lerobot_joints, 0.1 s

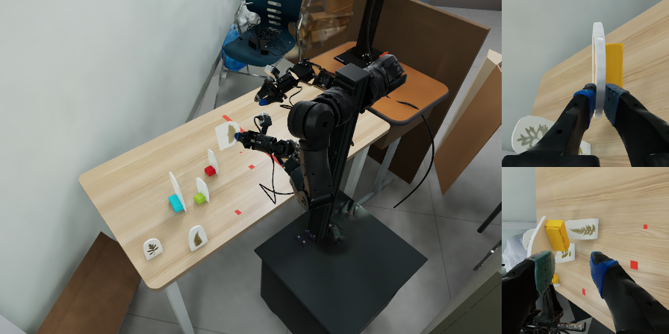R joints 33 22 -34 93 84 -32 -51, 366 11 243, 43 69 -58, 3 -65 -76, 28. L joints 22 -8 18 110 41 21 29, 304 159 202, 95 24 -22, 5 -77 -64, 6. Camera -435 716 1048, 52 -43 -74, -64 -77 0
{"right_j1.pos": 32.6, "right_j2.pos": 22.4, "right_j3.pos": -33.5, "right_j4.pos": 92.8, "right_j5.pos": 83.6, "right_j6.pos": -31.9, "right_j7.pos": -50.6, "right_grip.pos": 29, "left_j1.pos": 22.3, "left_j2.pos": -8.5, "left_j3.pos": 17.8, "left_j4.pos": 110.5, "left_j5.pos": 40.5, "left_j6.pos": 20.8, "left_j7.pos": 28.8, "left_grip.pos": 6}

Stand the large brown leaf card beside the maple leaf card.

{"right_j1.pos": 31.3, "right_j2.pos": 16.4, "right_j3.pos": -33.1, "right_j4.pos": 88.0, "right_j5.pos": 82.9, "right_j6.pos": -32.0, "right_j7.pos": -45.4, "right_grip.pos": 30, "left_j1.pos": 11.6, "left_j2.pos": -8.0, "left_j3.pos": 26.4, "left_j4.pos": 96.3, "left_j5.pos": 47.9, "left_j6.pos": 23.4, "left_j7.pos": 25.0, "left_grip.pos": 0}
